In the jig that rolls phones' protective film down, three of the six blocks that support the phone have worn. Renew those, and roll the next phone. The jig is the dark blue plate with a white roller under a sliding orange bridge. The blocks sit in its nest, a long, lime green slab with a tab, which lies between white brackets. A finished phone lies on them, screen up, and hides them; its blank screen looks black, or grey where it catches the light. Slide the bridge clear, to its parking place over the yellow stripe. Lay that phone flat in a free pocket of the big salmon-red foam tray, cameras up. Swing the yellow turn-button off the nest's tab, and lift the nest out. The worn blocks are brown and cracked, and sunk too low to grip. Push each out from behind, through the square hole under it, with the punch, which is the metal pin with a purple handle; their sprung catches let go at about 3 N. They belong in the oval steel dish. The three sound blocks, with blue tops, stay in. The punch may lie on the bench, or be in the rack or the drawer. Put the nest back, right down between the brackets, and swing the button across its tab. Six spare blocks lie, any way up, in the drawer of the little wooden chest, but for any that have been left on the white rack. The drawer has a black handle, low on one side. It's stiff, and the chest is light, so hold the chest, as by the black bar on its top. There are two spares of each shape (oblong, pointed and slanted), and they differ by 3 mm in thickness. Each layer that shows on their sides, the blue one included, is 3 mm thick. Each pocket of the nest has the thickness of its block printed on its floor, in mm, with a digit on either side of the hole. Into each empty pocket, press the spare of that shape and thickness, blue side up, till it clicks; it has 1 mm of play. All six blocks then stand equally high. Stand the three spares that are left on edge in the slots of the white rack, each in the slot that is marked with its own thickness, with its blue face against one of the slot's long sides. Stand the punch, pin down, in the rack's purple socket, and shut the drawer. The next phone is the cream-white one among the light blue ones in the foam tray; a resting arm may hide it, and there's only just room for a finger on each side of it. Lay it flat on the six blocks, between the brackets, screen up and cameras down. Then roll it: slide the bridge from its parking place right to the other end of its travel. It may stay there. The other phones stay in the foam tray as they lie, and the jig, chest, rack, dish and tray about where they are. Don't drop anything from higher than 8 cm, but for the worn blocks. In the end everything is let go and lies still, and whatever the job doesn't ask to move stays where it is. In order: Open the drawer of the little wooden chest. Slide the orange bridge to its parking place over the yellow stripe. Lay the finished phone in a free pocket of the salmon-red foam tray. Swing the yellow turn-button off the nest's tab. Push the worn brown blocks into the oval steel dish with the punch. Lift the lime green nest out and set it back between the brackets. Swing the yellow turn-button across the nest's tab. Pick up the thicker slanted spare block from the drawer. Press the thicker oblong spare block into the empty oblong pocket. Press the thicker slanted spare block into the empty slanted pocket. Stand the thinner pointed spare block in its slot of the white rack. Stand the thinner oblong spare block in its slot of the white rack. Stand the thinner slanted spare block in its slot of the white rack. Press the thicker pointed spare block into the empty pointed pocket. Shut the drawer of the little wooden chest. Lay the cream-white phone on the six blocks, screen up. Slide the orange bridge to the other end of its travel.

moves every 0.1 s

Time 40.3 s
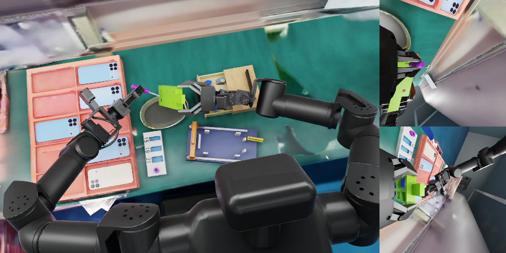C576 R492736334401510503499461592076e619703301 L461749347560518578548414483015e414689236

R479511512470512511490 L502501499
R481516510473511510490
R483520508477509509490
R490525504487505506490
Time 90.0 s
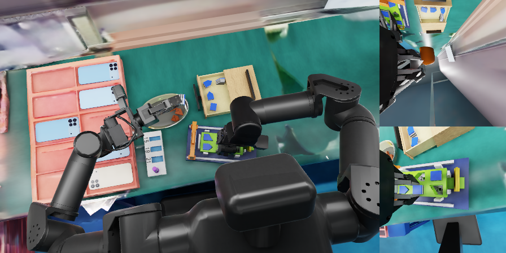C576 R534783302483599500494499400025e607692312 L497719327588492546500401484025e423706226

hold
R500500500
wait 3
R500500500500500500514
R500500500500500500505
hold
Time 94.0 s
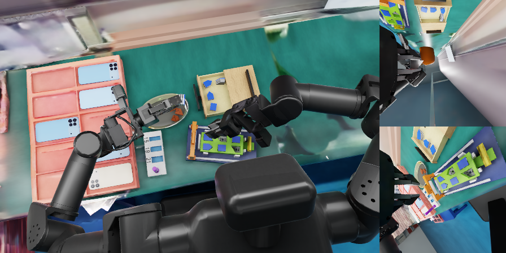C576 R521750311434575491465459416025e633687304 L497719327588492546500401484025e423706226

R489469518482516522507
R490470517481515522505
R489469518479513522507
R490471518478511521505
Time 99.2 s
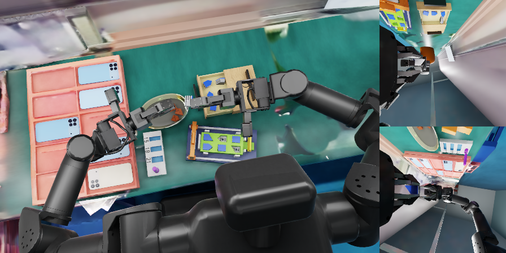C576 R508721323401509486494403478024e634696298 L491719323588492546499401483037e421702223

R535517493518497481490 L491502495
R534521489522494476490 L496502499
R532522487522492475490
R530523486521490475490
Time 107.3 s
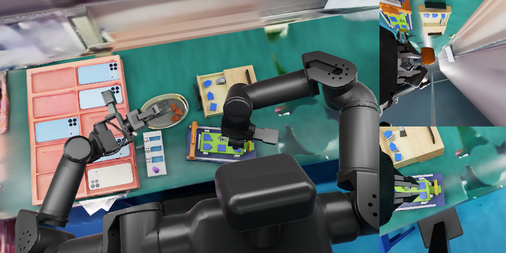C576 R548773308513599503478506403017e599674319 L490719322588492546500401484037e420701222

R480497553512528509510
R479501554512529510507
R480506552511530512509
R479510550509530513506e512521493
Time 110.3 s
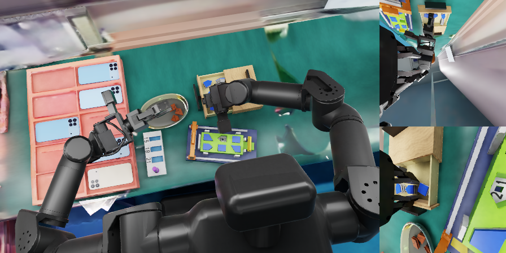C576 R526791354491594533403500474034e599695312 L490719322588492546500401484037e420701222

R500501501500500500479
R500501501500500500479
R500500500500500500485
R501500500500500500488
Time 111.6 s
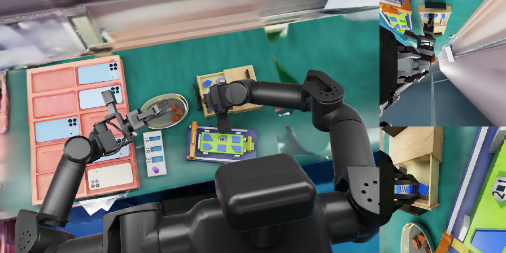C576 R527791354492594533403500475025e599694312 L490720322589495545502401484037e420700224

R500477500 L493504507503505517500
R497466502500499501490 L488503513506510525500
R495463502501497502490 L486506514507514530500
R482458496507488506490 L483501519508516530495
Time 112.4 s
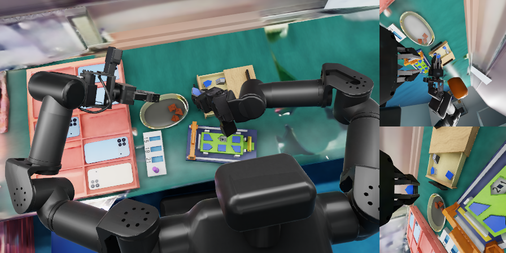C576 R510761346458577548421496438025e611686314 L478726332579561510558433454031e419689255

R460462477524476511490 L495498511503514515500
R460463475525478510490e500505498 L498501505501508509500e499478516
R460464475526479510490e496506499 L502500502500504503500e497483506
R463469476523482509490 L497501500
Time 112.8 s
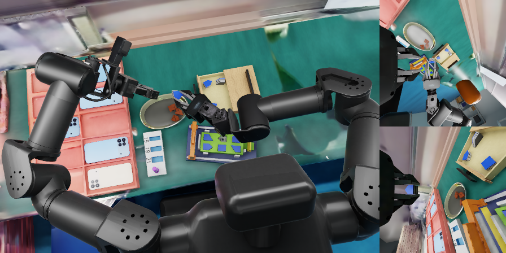C576 R493745338432547555444514419025e611686314 L477726334573569503559439447031e419682262

R468473478521486507490
R477480486515491505490
R485487490509494503490
R493493496505497502490 Le497493499
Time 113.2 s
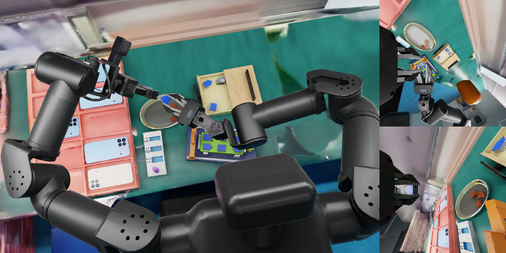C576 R485737332422532554452527416025e607687314 L477726334573568503559439446031e419681262

R497497499 Le497493499
L498501501
hold
hold
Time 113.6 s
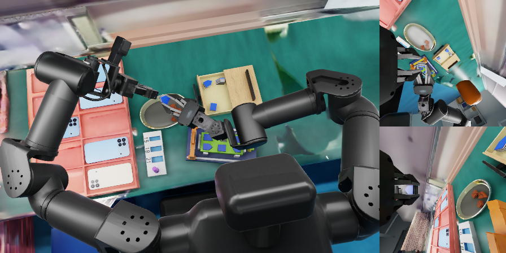C576 R485737332422531554453527416025e607687314 L476726334572569503559440446031e419680262

hold
hold
hold
hold
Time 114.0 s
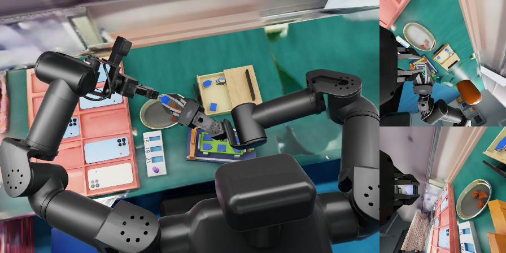C576 R485737332422531554453527416025e607687315 L477726334573569502559440446031e419680262

hold
L505504500
L510509500
L514511499
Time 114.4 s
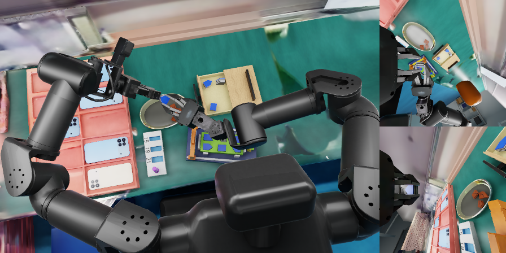C576 R485737332422531554453527416025e607687315 L478729335572569503560440447031e419681262

L514512499500500500500
L513510500
L512509499e501498503
L508505500e499495502
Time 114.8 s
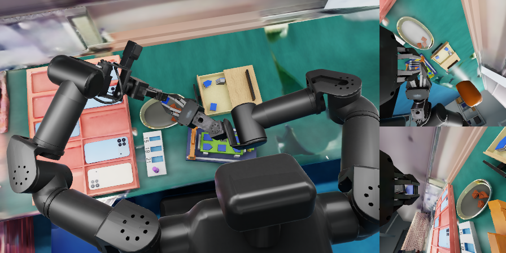C576 R485737332422531554453527416025e607687315 L484733335573569503559440447031e420682263

L500503499
L499500500500500501477
L499500500500500500477
L500499499500500500485
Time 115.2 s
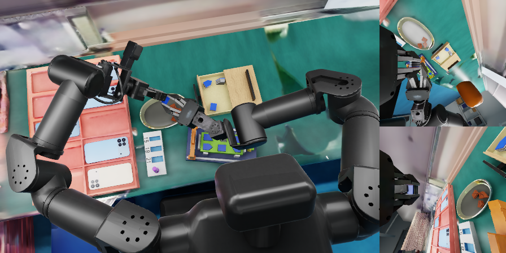C576 R485737332422531554453527416025e607687315 L483733335572569503560440447018e420681263

L500500500500500500491
L500500500500500500491
L500500500500500500491
hold
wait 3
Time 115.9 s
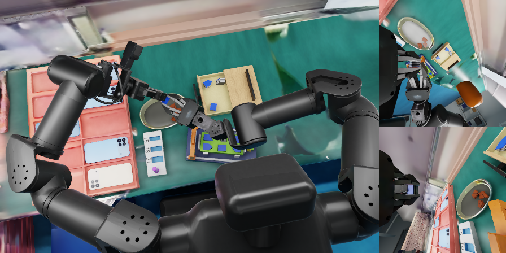C576 R485737332422531554453527416025e607687315 L483733335572569503560440447018e420681263

R500500500500500499514
R500500500500500499513
R500500500500500500511
hold
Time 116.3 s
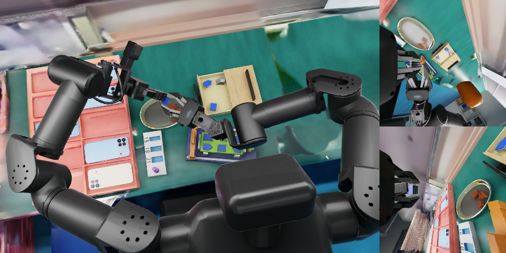C576 R485737332422531554453528416037e607686315 L483733335572569503560440447018e420681263

hold
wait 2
R509497493 L494494499
R517493487 L487488499
R523495487498501499500 L483492495504503504490
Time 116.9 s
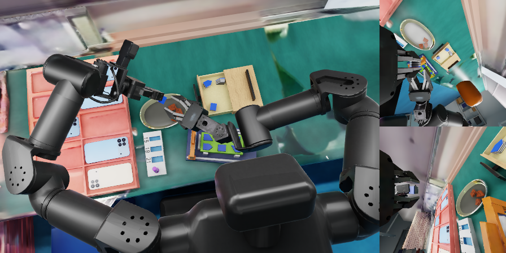C576 R489735329422531554453527416037e611685314 L480730334572570503560441446018e419680261

R525496489496501499500 L484500489506506507490
R528509498485505497500 L489520476511513513490
R530522506475508495500 L492536467515519518490
R527525514472512495500 L498548457513523519490
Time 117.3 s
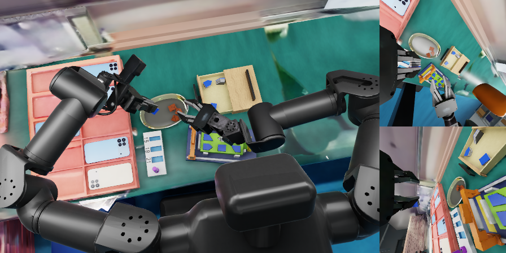C576 R500741328429550549446506416037e619683312 L475740325555583504557466425018e414678253

R526528517471514494500 L499552456512524520490
R524530519472516494500 L501554455510524519490
R524531521473518493500 L503554457508524518490
R523532520474520491500 L504553460505522516490
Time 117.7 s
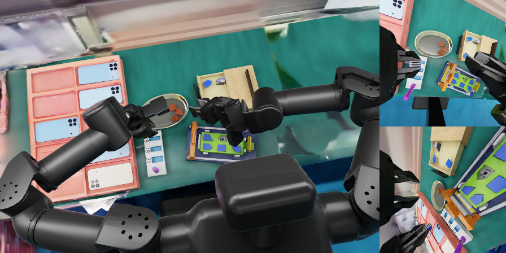C576 R511755334447576537426480436037e620683312 L473762310529595505533494406018e413680247

R521531520475521490500 L505552464503520515490
R520531519477522489500e483512501 L505544474501514509490
R521532520478523488500e480514501 L504536482500508504490
R520533517479524488500 L500526493500503503490
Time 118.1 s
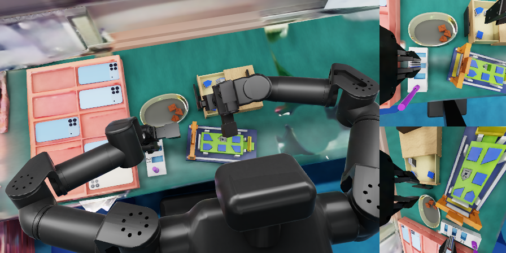C576 R520768341472594520407478472037e612687313 L474778302518598504517501401018e415685248

R522532519481525486500 L502520495
R521530517484523486492 L501510499e502508498
R519528516487522486492 L500504498e501504496
R514521511491516489500
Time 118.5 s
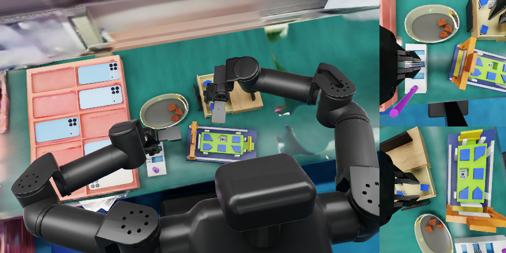C576 R528780347495600503400495507031e601691313 L475782301517599503516500401018e416688248

R509513507494510493504
R505506503497505497500
R502503501
hold
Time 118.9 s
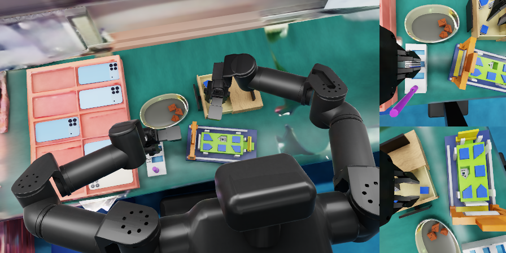C576 R530782349500600500401500513034e597692313 L475782301517598503516500401018e416688249

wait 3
L500502500
L500505501
L501504500
L501504499
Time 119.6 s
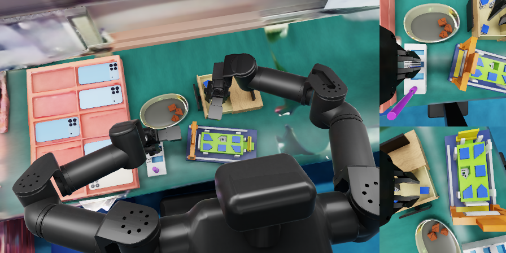C576 R530782349500600500401500514034e597692313 L475783301517598503517500401018e416688249

L500505500
L500506500
L500506500
L500506499
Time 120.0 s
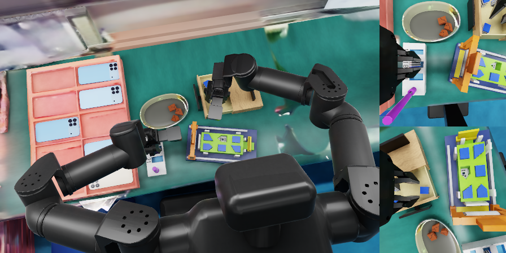C576 R530782349500600500401500514034e597692313 L475785301517598503517500401018e417689249

L500506500
L500500500
hold
L500500500
hold
L499501497
L498502495499500500490
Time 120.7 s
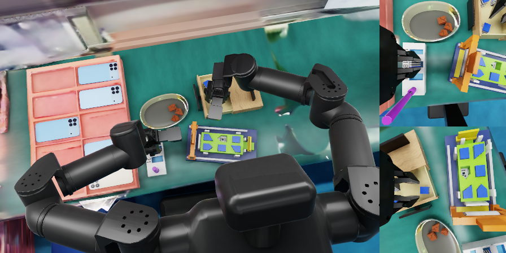C576 R530782349500600500401500514034e597692313 L475785301517598503516500401018e417689249

L500502496
L503501498
L502500501
L500499503501500499490
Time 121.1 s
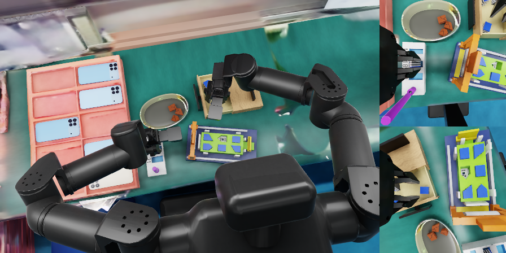C576 R530782349500600500401500514034e597692313 L475785301517598503516500401018e417689249

L497500502501500500490
L493501500
L496502498499499501490
L498503495498499500490
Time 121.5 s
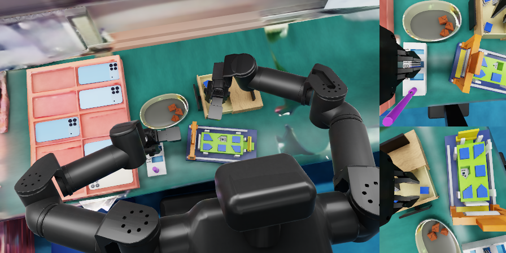C576 R530782349500600500401500514034e597692313 L474786301517599503517500401018e417689249

L502502498
L502500502500500499490
L502500502
hold
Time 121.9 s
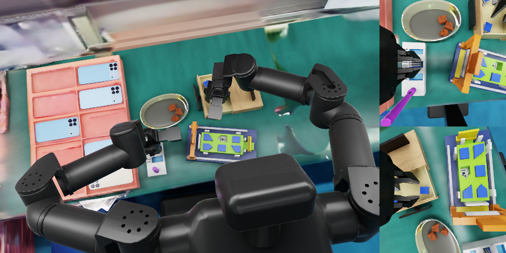C576 R530782349500600500401500514034e597692313 L475786301518598502517499401018e417689249

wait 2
L500501500
L500503500
L500503500
L500503500
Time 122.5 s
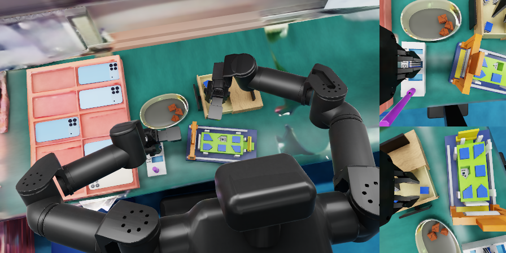C576 R530782349500600500401500514034e597692313 L475787301518598502517499401018e417690249

L500502500
hold
hold
hold
L500501500500500500514
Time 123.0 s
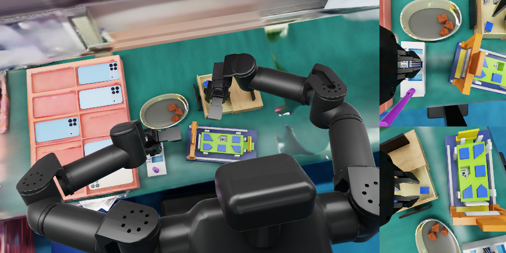C576 R530782349500600500401500514034e597692313 L475787301518598502517499401019e417690249

L500501500500500500505
hold
hold
hold
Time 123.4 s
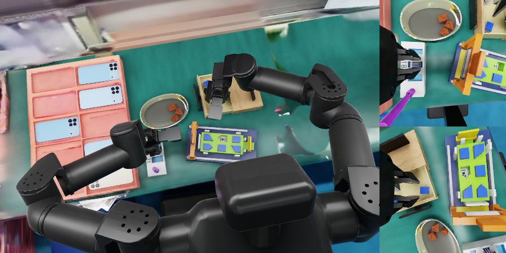C576 R530782349500600500401500514034e598692313 L475787301518598502517499401023e417690249

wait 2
R500501501507500499500 L500493500
R500503501513500498500 L500486500
R500509498511500498500 L499484501
R501512498508500499500 L498486502
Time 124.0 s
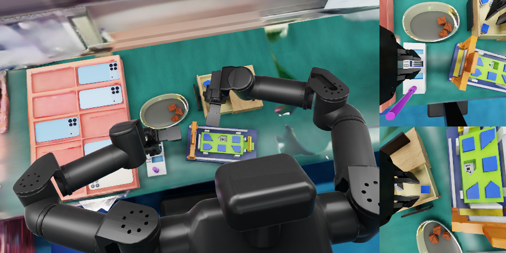C576 R529784349502599515401500514034e600694312 L475783301518598502517499401023e417688249

R501515499504500499500 L498492501
R502517499 L499496501
R501515501 L499498500
R501513500 L499498501
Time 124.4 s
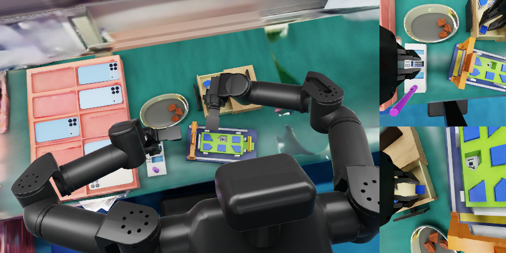C576 R529791349502599517401500514034e598696311 L475782301518598502517499401023e416688249

R501507500 L499499501
R501502500 L499499501
R500500501501500500478
R500500501501500500478
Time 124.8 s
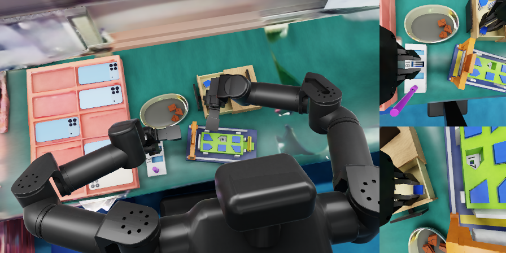C576 R530792349503598517401500514026e598697311 L475782301518598502517499401023e416688248

R500500500500500500485
R501500500500500500489
R500500500500500500489
R500500500500500500489
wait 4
R500489500 L502491502503496498500
R500479500 L505483504506492496500
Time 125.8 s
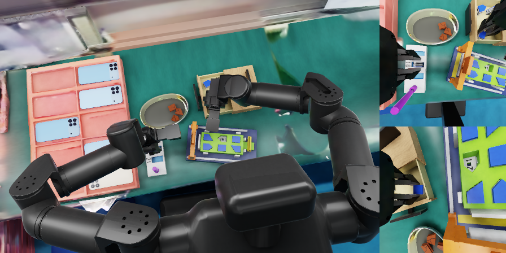C576 R530790348503599516401501513024e599696311 L475779302520598506521502402023e415686246

R499470504 L510467507510485492506
R498467503500501501490 L514455509513479487506
R487467494495505508490 L514448512515477484510
R477467486489509513490 L514447512515477483507
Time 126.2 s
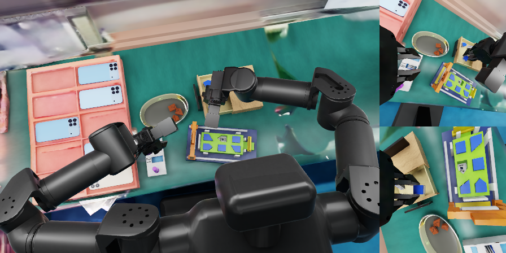C576 R526777346497599510402495518024e603693312 L481761306532589533552512415032e411680236

R468470477483512516490 L512452511513480484507
R462473471479514519490 L510459508511484485500
R460476469477515519490 L507473504507489489500
R461478470475515517490 L504483501504493493500
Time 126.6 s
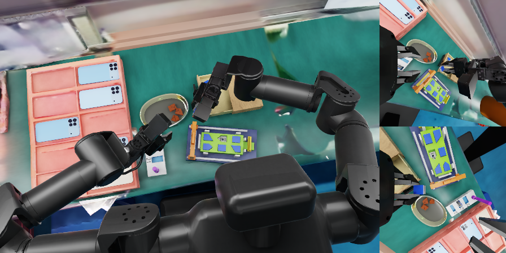C576 R511766333471594481411481542025e604697310 L485745310539576552571512430036e409670228

R459479469474514516490e489523487 L502492501502497496500
R459479469473513515490e486525485 L501498500
R464481472475510512490 L500501500
R470483477479508509490
